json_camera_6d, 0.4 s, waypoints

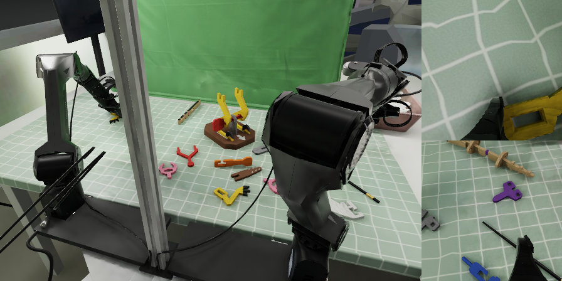R 352 -60 662, 29 19 94, 92 20 -33, 38. L -400 -121 1160, 31 52 80, 79 33 -52, 64. Camera 531, 0 -84 -54
{"right": {"position": [0.352, -0.060, 0.662], "rotation": [0.252, -0.961, 0.117, 0.923, 0.202, -0.328], "gripper": 0.038}, "left": {"position": [-0.400, -0.121, 1.160], "rotation": [0.531, -0.791, 0.304, 0.788, 0.330, -0.519], "gripper": 0.064}}

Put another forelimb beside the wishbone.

{"right": {"position": [0.351, -0.060, 0.662], "rotation": [0.257, -0.958, 0.126, 0.924, 0.206, -0.321], "gripper": 0.037}, "left": {"position": [-0.400, -0.132, 1.153], "rotation": [0.535, -0.789, 0.304, 0.787, 0.334, -0.518], "gripper": 0.024}}
